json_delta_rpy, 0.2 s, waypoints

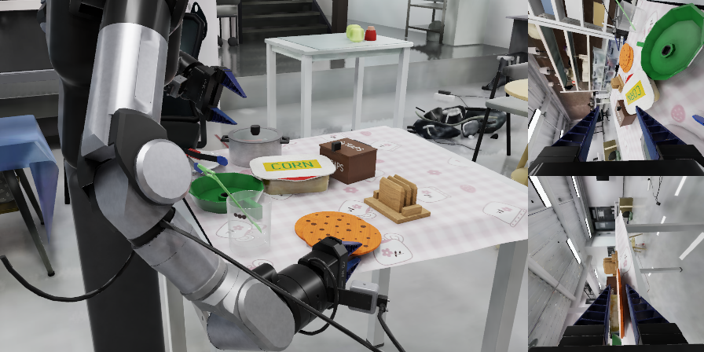R 325 -302 10, 92 40 -2, -2 -1 -100, 29. L 263 142 170, 37 -87 -32, -26 23 -94, 69. Camera -142 -1011 495, 35 86 -37, 93 -38 -1

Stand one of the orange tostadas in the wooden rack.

{"right": {"position": {"x": -0.4, "y": 7.6, "z": -1.0}, "rotation": {"roll": -0.1, "pitch": 0.3, "yaw": 0.0}, "grip": 0.29}, "left": {"position": {"x": 0.1, "y": 0.0, "z": 0.0}, "rotation": {"roll": -0.3, "pitch": 0.5, "yaw": -0.7}}}
